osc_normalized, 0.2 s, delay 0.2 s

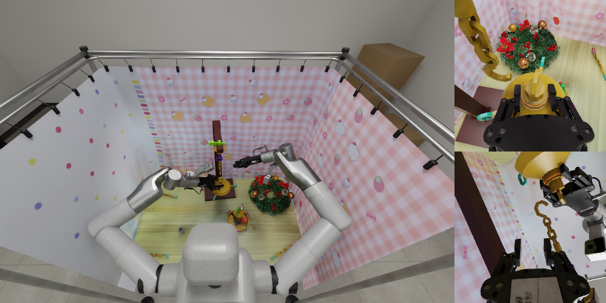R 478 -85 458, 11 87 -48, -87 32 38, 30. L 422 5 373, 30 -82 -49, -94 -34 -1, 36. Camera -113 -31 1173, 69 0 -72, 0 -100 1

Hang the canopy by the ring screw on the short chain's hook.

[0.000, 0.000, 0.000, 0.000, 0.000, 0.000, 0.11, 0.085, 0.010, 0.001, 0.001, 0.009, -0.001, 0.33]
